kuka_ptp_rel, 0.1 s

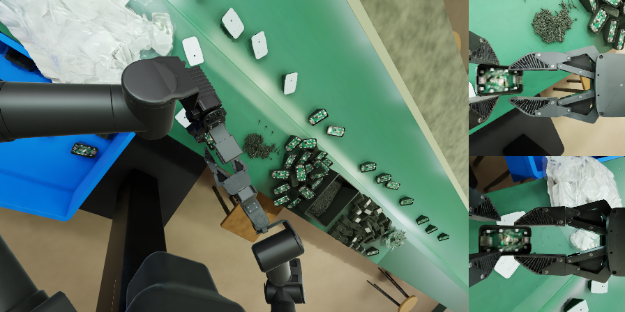R joints 0 -40 41 -143 -22 61 8, 278 29 92, 31 66 -68, 90 -43 0, 41. L joints -35 53 -57 -117 4 21 -71, 298 70 103, -27 -56 -78, -90 43 0, 42. Camera 350 312 714, -9 -50 -86, 60 -72 35

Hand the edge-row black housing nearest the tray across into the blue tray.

R: PTP_REL {A1 -0.04, A2 0.05, A3 -0.07, A4 -0.11, A5 -0.04, A6 0.18, A7 -0.01}
R: GRIP(62.7)
L: GRIP(0.0)
